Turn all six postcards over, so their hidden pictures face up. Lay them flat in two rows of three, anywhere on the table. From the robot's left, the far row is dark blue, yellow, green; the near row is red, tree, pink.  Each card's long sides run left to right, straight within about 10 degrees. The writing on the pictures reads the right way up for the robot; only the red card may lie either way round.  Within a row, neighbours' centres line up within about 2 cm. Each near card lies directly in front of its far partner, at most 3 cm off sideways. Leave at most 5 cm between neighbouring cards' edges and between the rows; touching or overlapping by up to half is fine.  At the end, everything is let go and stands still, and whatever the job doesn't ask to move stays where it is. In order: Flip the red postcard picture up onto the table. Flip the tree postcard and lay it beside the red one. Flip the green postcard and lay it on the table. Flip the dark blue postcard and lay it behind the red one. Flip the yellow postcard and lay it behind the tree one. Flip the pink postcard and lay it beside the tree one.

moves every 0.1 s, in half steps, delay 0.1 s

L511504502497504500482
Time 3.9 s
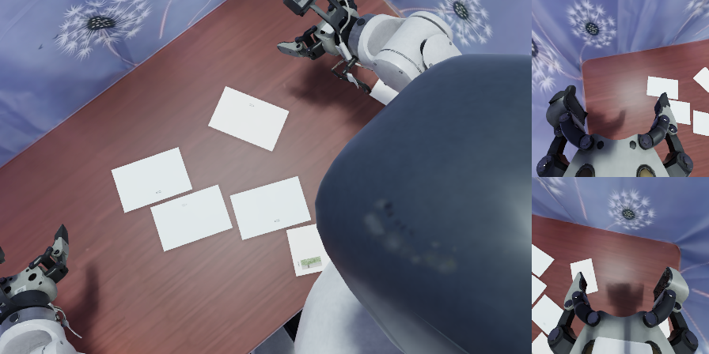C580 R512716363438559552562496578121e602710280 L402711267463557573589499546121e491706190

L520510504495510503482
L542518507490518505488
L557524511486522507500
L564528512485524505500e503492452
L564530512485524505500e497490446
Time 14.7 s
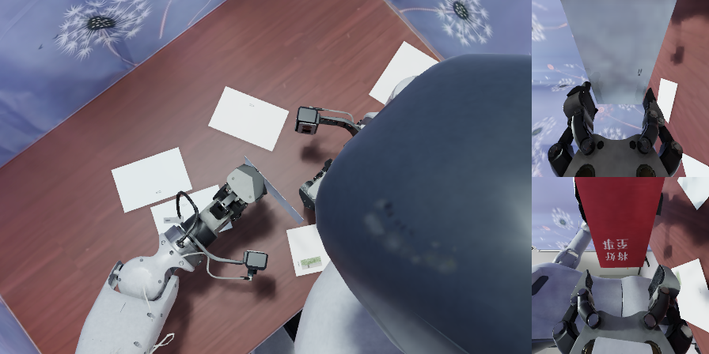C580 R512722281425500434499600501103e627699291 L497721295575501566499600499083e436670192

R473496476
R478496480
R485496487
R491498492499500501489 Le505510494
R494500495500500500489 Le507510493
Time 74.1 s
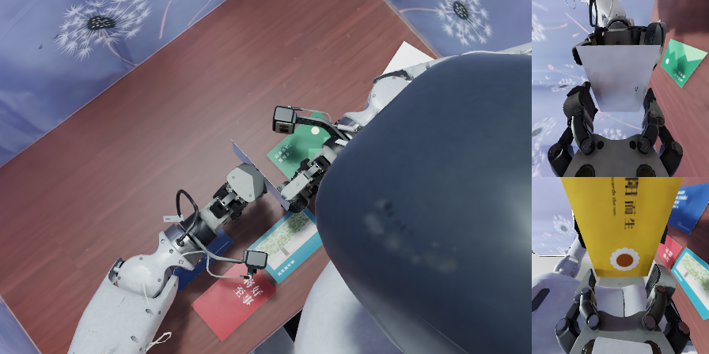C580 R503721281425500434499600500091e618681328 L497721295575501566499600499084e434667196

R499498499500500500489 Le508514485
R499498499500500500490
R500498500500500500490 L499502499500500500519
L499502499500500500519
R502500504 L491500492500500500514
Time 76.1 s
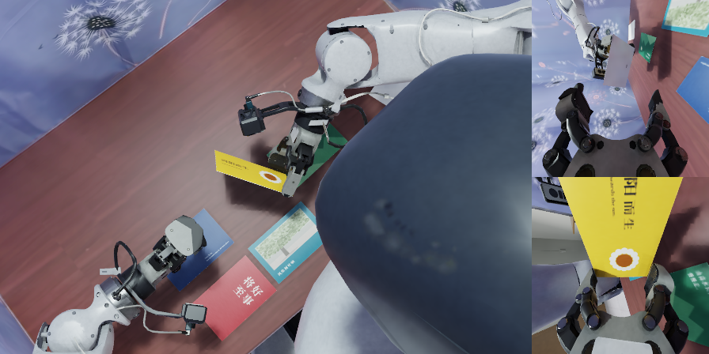C580 R504736292462553424488578561088e602678336 L471725273574517565488599489102e434659176

R492526512532478497490 L484502488495500506500
R491524510532476497490 L485500490496500507500
R492524509531476498490 L488500492495500506500
R492526509533476499490 L488500492495500506500
R494526510534476498490 L491500492498500506500
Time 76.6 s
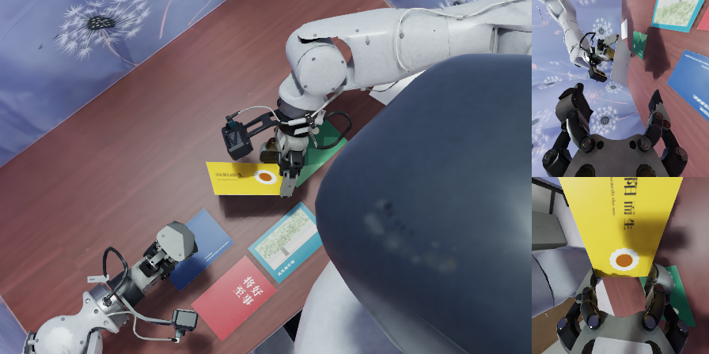C580 R503743295478575437474558578088e592676338 L467726270573524564482597484102e433656173

R493524507531478498490 L491500495496500504500
R493524505531478498490 L494500498
R496526504532476497490
R495526503533474499490
R493526505533476499490
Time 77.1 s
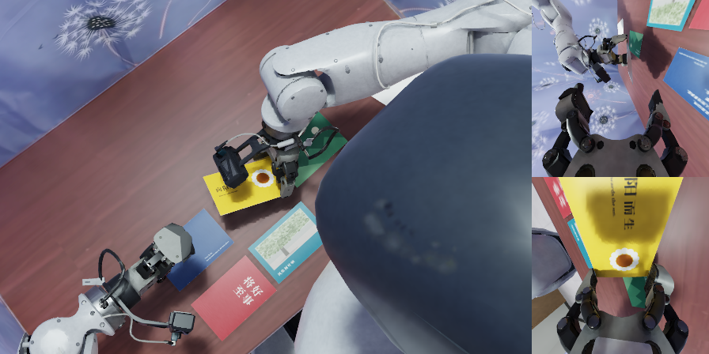C580 R501750298491591460458533584088e582676338 L466726269572527564480596482102e433654172

R497528503532476497490
R496526502532476497490
R496526502531476498490
R497526500528478498490e452482497
R499516499518486497490e462476501
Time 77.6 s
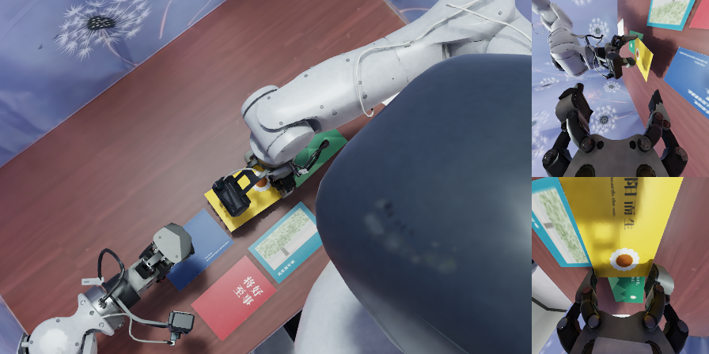C580 R501757299498599486441510580088e572675337 L466726269572527563480596482102e433654172

R499512504515488498490
R496514507516490500490
R500516503514492499490
R501510501507496498490e480484501
R500510500e483480504
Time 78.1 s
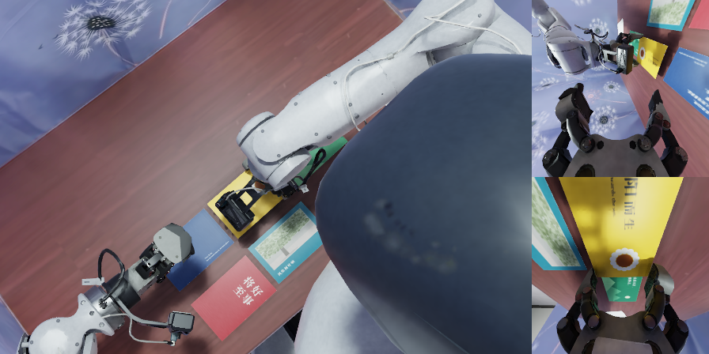C580 R500761299500600499434501575088e566673336 L466726269572527563480596482102e433654172

R498510506
R499508504
R500506503
R500506503
R501506501500500500515e492488503
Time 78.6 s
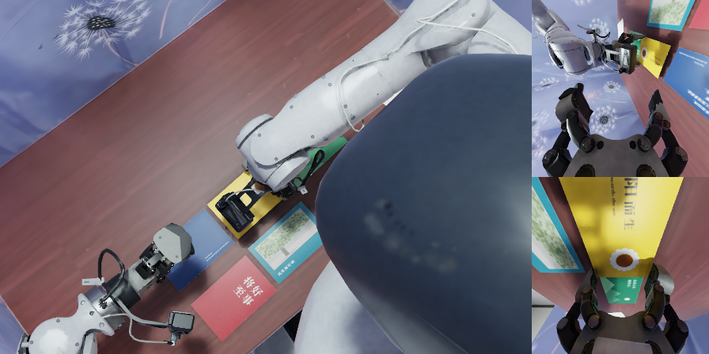C580 R500762300500600500433500575088e563671336 L466726269572527563480596482102e433654172

R503506500500500500515e490486502
R499502504503500500511
hold
hold
R502502504
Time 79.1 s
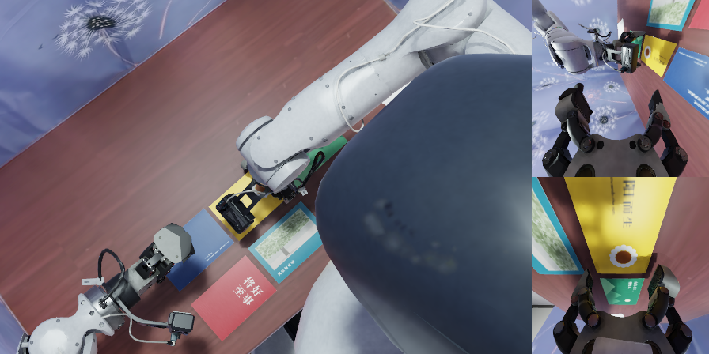C580 R500763299500600500433500574102e562669336 L466726269572527563480596482102e433654172

R502502504
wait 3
R500498500
R503488503
R506480505
R521472519
R536466529499498501500
R546470538e549462532
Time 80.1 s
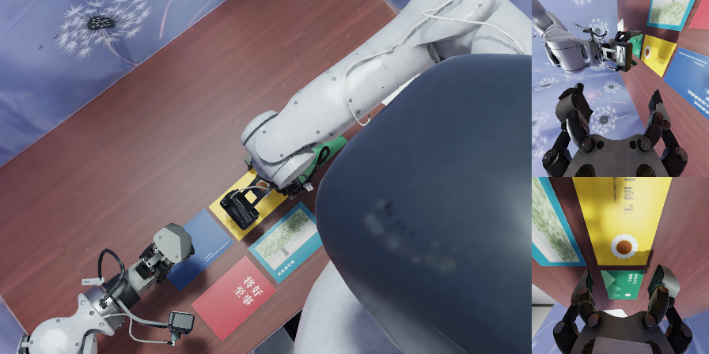C580 R503759302500600500433500574102e565666339 L466726269572527563480596482102e433654172

R549476541500498500500e550462528
R554482542503496500500
R552486541
R553488539500496500500
R552488541
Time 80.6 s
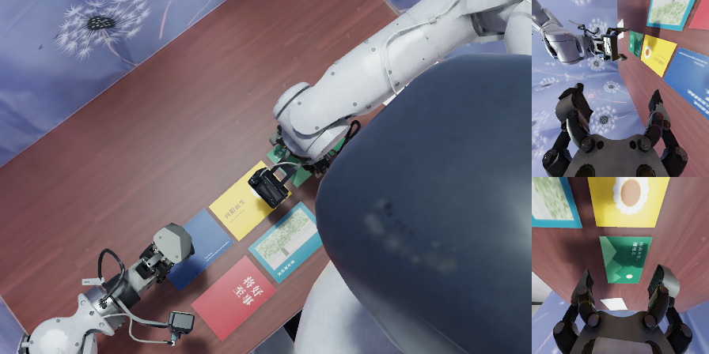C580 R516754311500600500430500572102e579659345 L466726269572527563480596482102e433654172

R552490541500498500500
R555492541500496500500
R555494541
R555494541500498500500
R553494539
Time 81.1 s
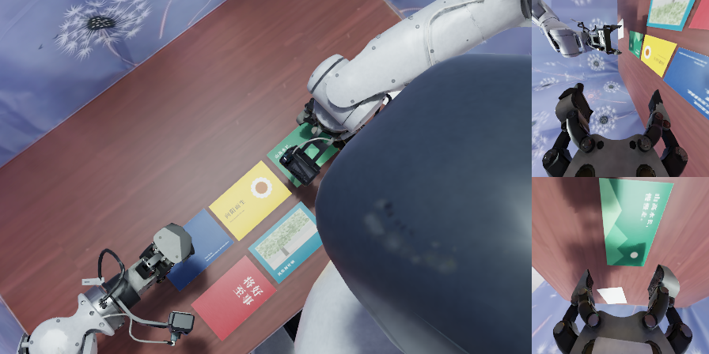C580 R529752321500600500428500569102e594654347 L466726269572527563480596482102e433654172

R553496539500498500500
R555496541500496500500
R555496541e568496483
R555498541499498499500e567498482
R555500538
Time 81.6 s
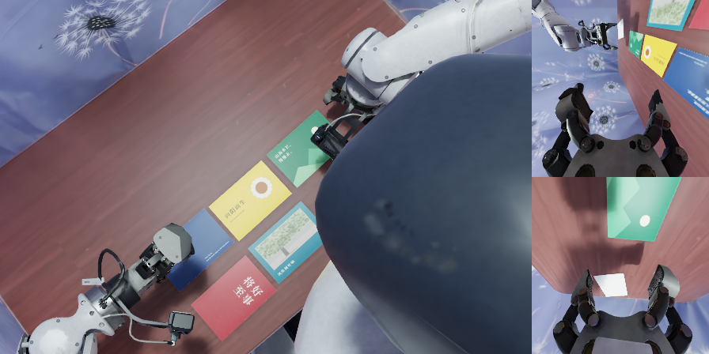C580 R541751330500600501425500566102e608651345 L466726269572527563480596482102e433654172

R555500538500500500500
R553502539500498500500
R553502536
R552502538500498500500
R546502533
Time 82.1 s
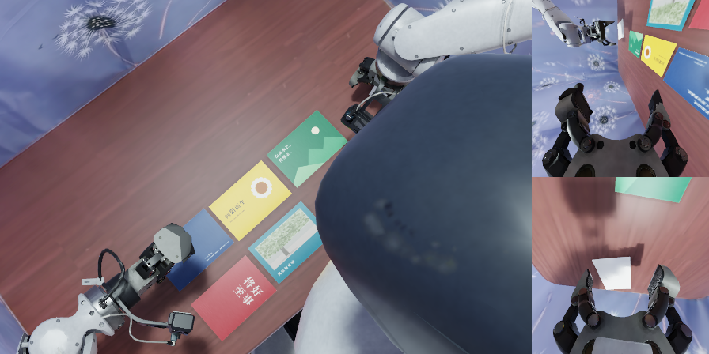C580 R555752340500600500422500563102e622649340 L466726269572527563480596482102e433654172

R541504529500498500500
R536504526
R533504523501498499500
R528504520
R525504517500496500500
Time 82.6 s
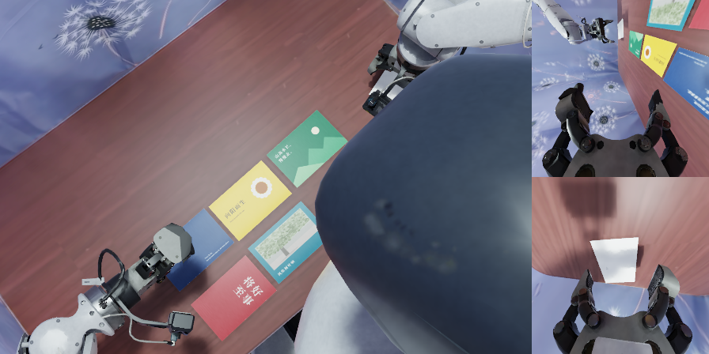C580 R564752347500600500421500561102e629647336 L466726269572527563480596482102e433654172

R524506516
R521506513500498500500
R513504506
R513504503499498499500
R513506503
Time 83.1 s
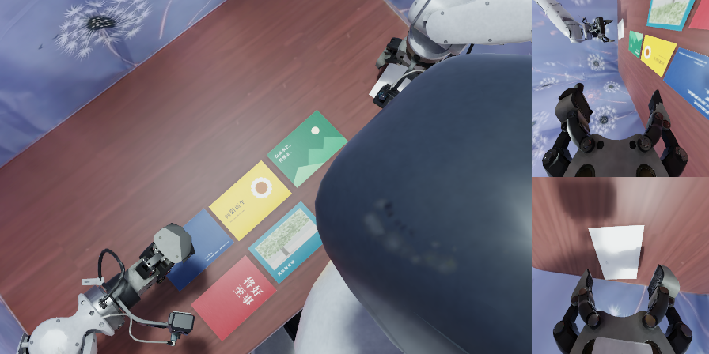C580 R568753351500600501419499558102e632647334 L466726269572527563480596482102e433654172

R512506505
R510506504500496500500
R512506505
R511510502499498499500
R510510501
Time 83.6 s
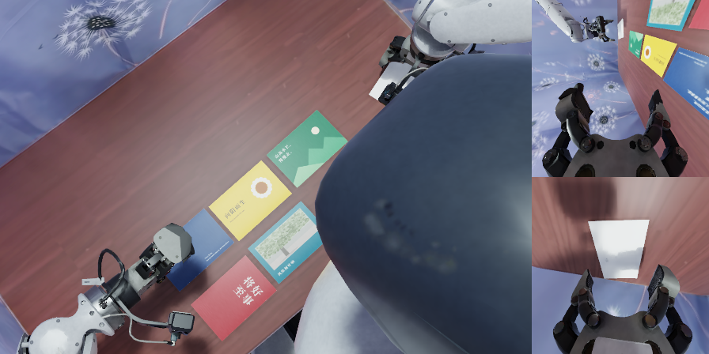C580 R570755352500600501417499556102e632647334 L466726269572527563480596482102e433654172

R505506497
R501504496
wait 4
R501520499
R503540500
R505542497
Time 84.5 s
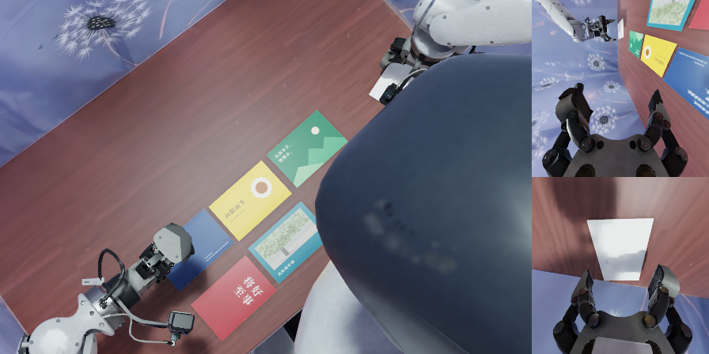C580 R570758353500600500417499556102e631647334 L466726269572527563480596482102e433654172

R504534496
R501520499
R501512499
R500506500500500500476
R501502499500500500476
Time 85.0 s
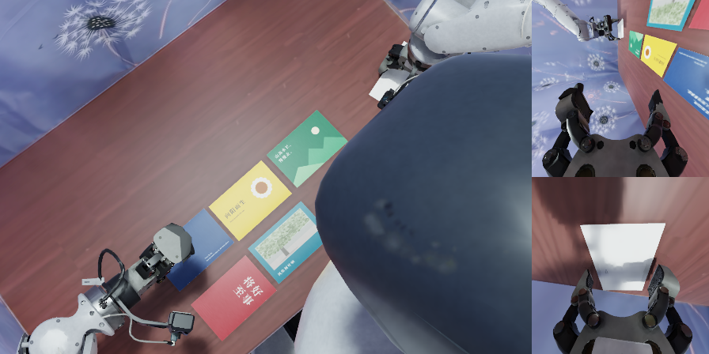C580 R571764352500600500417500556097e629649336 L466726269572527563480596482102e433654172

R500500500500500500485
R500498500500500500493
R501496501500500500493
R501498501500500500493
R497482497
R494466495
R475452486497504500490
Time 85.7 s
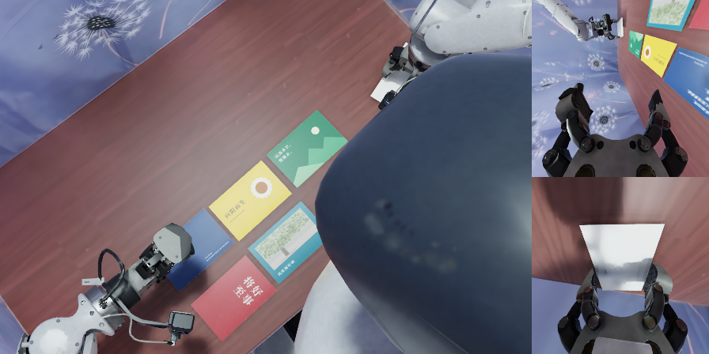C580 R571763351501600499417501556085e629649336 L466726269572527563480596482102e433654172

R462446477493508502490
R456450477493506502504
R456458474486510501500
R450462466479516500490
R446464471477518501490
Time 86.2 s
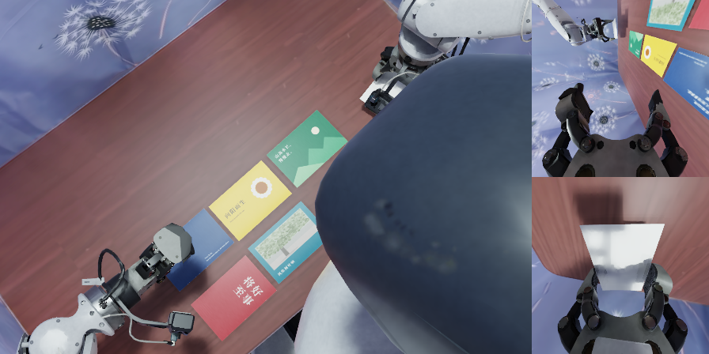C580 R564752344501600490422507562084e629647336 L466726269572527563480596482102e433654172

R444468469477518501504
R446472468477520499500
R444472467477518499490e456490523
R446474468476518500490
R448476468477518499504
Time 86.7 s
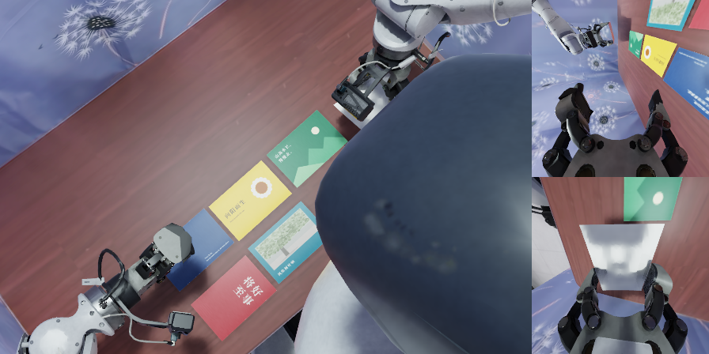C580 R551744334498594467434523572084e620646341 L466726269572527563480596482102e433654172

R448478465476520497500 L503498505501500499500
R448478462474518499490 L506498508
R448480465476518500490 L510498516503500497500
R447482464477520499504 L511496523505500497500
R449482461476520497500 L510496528507500495500
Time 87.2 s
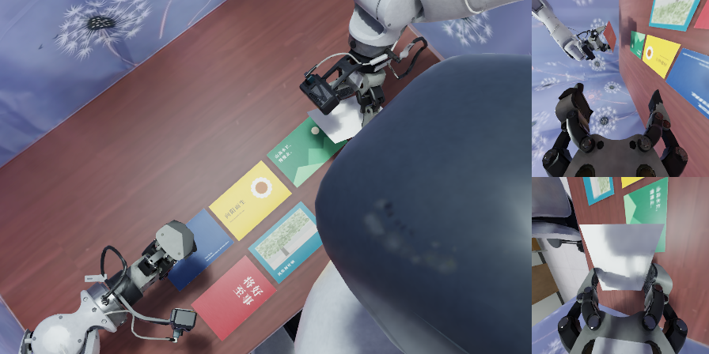C580 R536738323490583445450543575084e610646345 L467725271573525563481597483102e433655174

R451482459474518499500 L509496526504500496500
R449484461474518499500 L512496526504500496500
R448484459474518499500 L512496526504500496500
R448482459474520499500e479528500 L512496526504500496500
R446482458474520499500e483532498 L512496526504500496500
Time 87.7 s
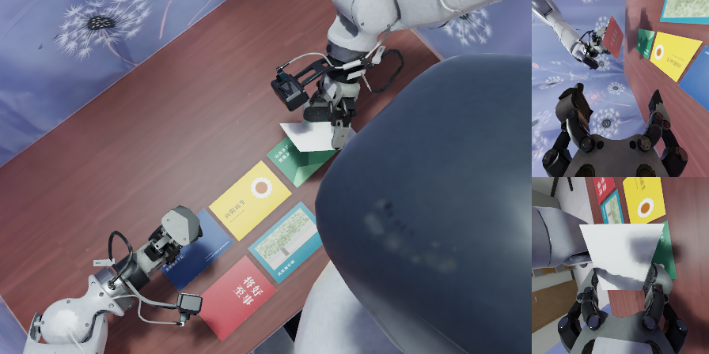C580 R523733313479568430465562571084e602649347 L470724277574520564485598487102e433659178

R448482456473520497500 L510496528504498496500
R448482456473520497500 L510496528504498496500
R451482462474518499500 L512496526504500496500
R455484463476518500500 L512496526504500496500
R460486467474520499500 L510496525504500496500
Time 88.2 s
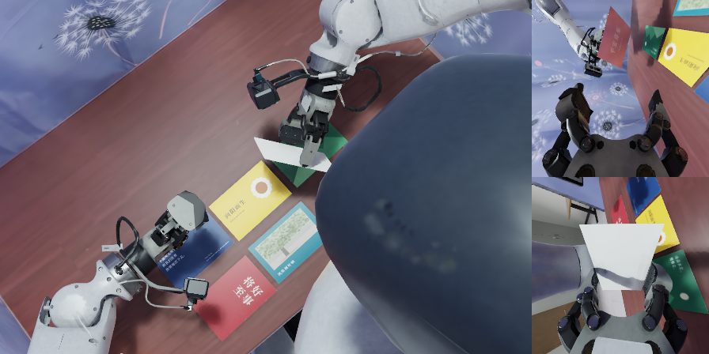C580 R510728303466551421478578559084e598655346 L473723284575516565488599490102e433662182

R466486470473520497500 L510496525504500496500
R469488475474520499500e502532491 L512496526504500496500
R472488478473520500500e506532490 L512496526505500497500
R476490482473522500500 L512496526505500497500
R479492484474520499500 L510498525504498496500e509522514
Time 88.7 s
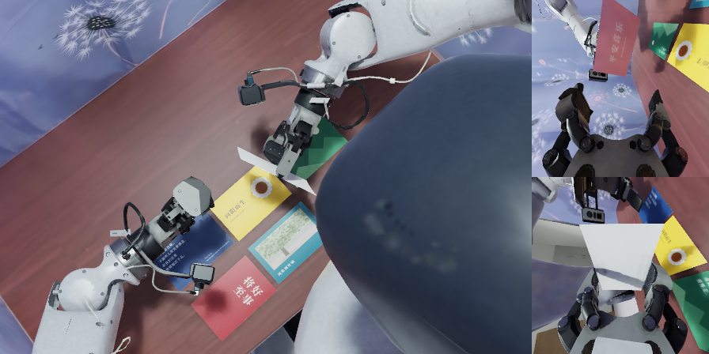C580 R501724296451531419489590542084e597661345 L476722290575511565492599493102e434665187

R482490484473520497500 L510496522504498496500e509522511
R485492487474520499500 L508498518504500496500
R492496491484512500500 L505500512
R493496493484512500500 L504500511503500497500
R488490495479516500500 L506498511504500496500
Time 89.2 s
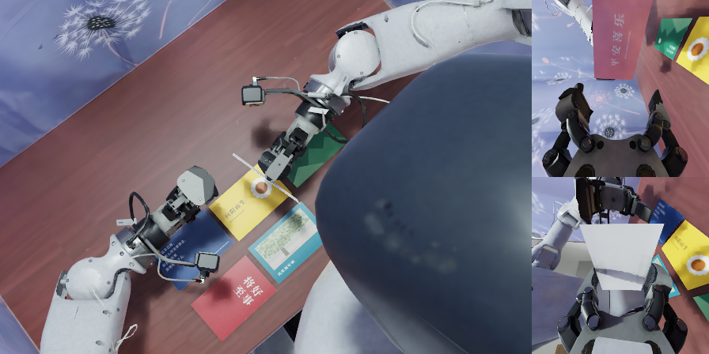C580 R497723293439516423496597524084e598665343 L477722294575506566495600496102e435669190

R495496493484512500500 L505498510
R496496496484514500500 L505498510503500497500
R491492498477518499500 L504498511504500496500
R494494495477516499500 L505498510
R493496493482514500500 L503500508
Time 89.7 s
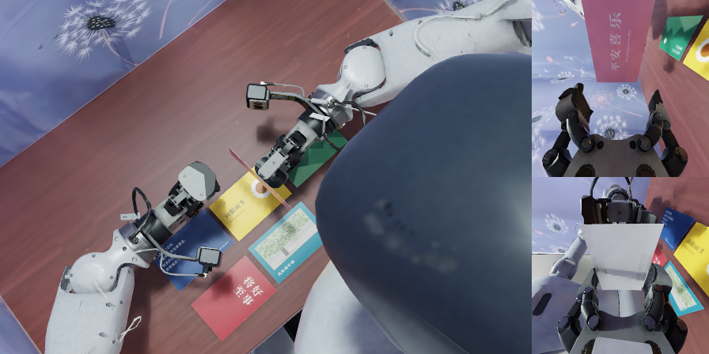C580 R494721291429504430499600507084e600669341 L479721296575502566498600499102e436671192

R496496496490508499500e511516491 L502500504
Re509510492 Le505510497
R501496501 Le505510497
hold
hold
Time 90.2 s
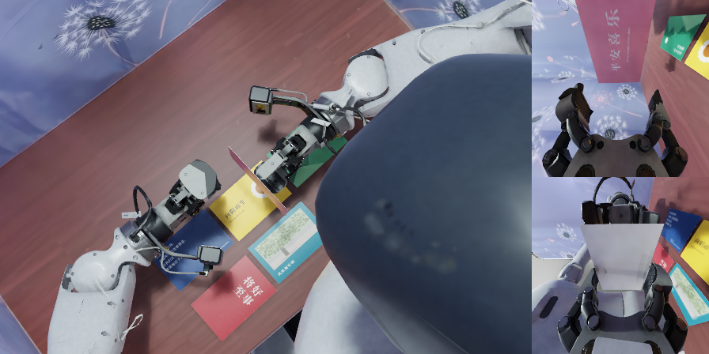C580 R494721290425500433500600500084e602672340 L479721297575502566498600499102e437672192

hold
hold
hold
hold
hold
hold
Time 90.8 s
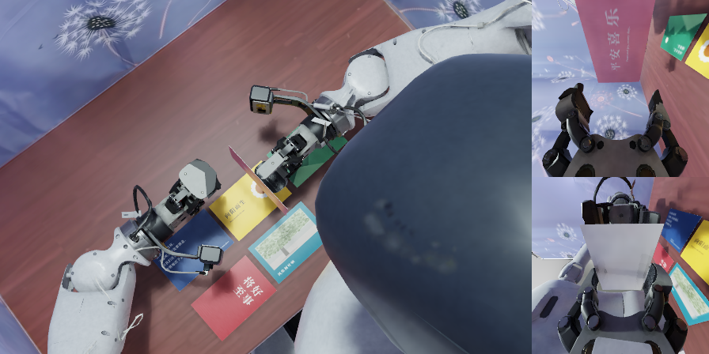C580 R494721291425500434499600500084e602672340 L479721297575502566498600499102e437672192

L510498506501500499500
L521496513
L527494518
L527494518
L527496521
L528498522
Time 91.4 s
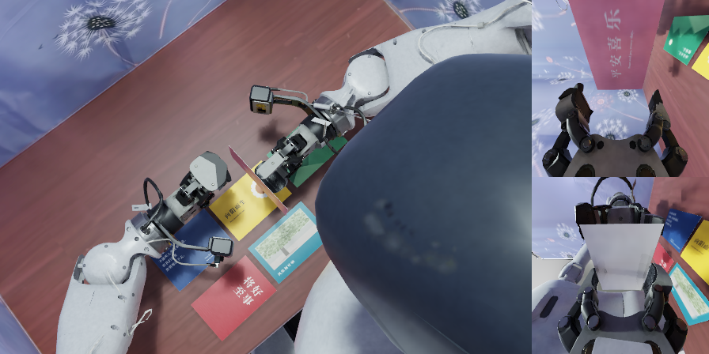C580 R494721291425500434499600500084e602672340 L483721300575501566499600500102e437673194

L522498517
L515498510
L507498507499500499489
L504498504499500499489
L501498501500500500479
